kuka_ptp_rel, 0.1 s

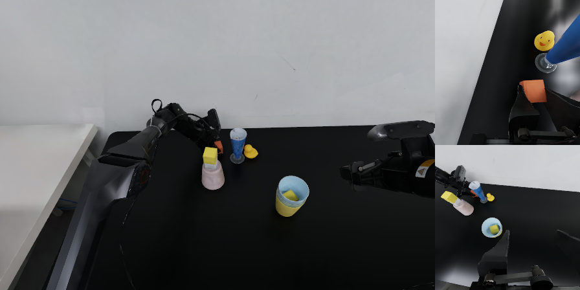R joints 8 60 -36 1 29 -2, 282 -261 237, 63 8 -77, 13 -99 0, 83. L joints -11 159 -136 -38 60 81, 538 58 25, 11 -56 -82, -98 -20 0, 33. Camera 20 33 629, 66 2 -75, -1 -100 -4

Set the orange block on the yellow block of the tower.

L: PTP_REL {A1 0.79, A2 -0.92, A3 -1.19, A4 0.54, A5 1.72, A6 -0.65}
L: GRIP(26.1)
